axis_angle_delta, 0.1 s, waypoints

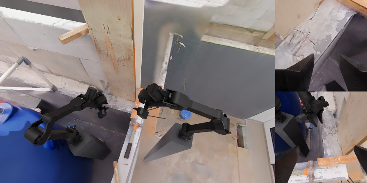R 143 -56 287, 31 69 -65, 92 -40 1, 86. L 217 166 75, 20 -57 -80, -95 -32 -1, 36. Camera -176 -35 975, 49 -3 -87, -5 -100 1

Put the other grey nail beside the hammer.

right position: 0.0 0.0 0.0; rotation: 0.64 0.60 -0.49 0.1
left position: 6.6 -0.3 -2.6; rotation: -0.34 -0.16 0.93 20.0; gripper: 3.7
